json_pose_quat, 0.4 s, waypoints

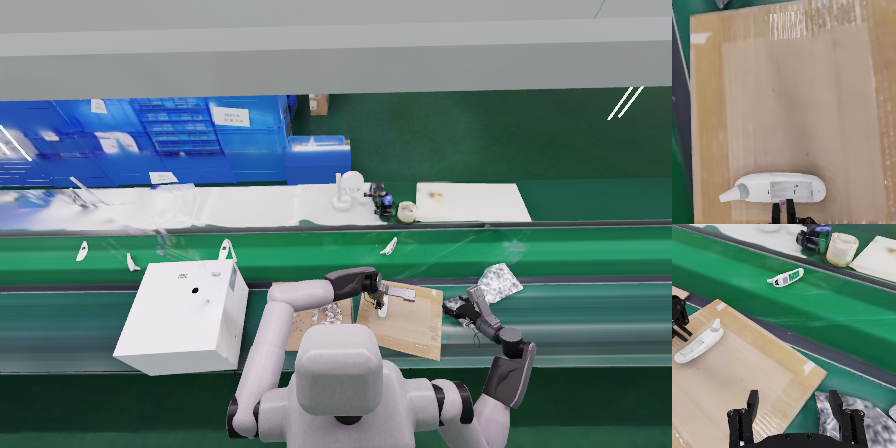R 365 -433 173, 77 29 -57, 38 -93 3, 70. L 434 -182 57, 12 -28 -95, -94 26 -19, 6. Camera -108 16 1240, 64 -2 -77, -5 -100 -2
{"right": {"position": [0.365, -0.433, 0.173], "rotation": [0.076, -0.868, -0.177, -0.458], "gripper": 0.070}, "left": {"position": [0.434, -0.182, 0.057], "rotation": [0.037, 0.588, -0.794, 0.150], "gripper": 0.006}}

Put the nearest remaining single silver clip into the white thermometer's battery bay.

{"left": {"position": [0.432, -0.187, 0.044], "rotation": [0.057, 0.591, -0.792, 0.143], "gripper": 0.003}}
